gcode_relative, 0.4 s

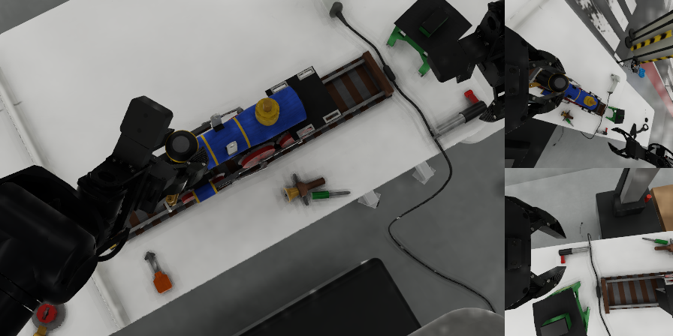R 312 -472 73, -17 2 -99, 97 -15 -17, 74. L 462 5 203, 28 -51 -81, -88 -48 0, 49. Camera 216 34 1101, 18 -11 -98, -52 -86 0

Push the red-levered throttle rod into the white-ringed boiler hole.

T1 G91 G1 X-4.1 Y-7.9 Z-4.7 A0.4 B-0.2 C6.5 S74.9
T2 G91 G1 X0.0 Y0.0 Z0.0 A0.0 B0.0 C0.0 S5.6
